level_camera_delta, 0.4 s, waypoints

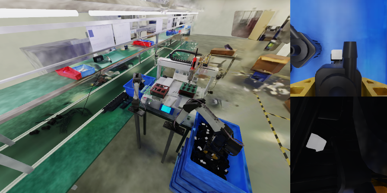R 474 799 286, -9 98 -16, 77 -4 -64, 40. L -56 921 1345, 17 91 39, 88 4 -48, 39. Camera 1052, 0 64 77, 100 0 0

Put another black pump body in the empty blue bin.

R495530504507499503489 L506537489494500497487
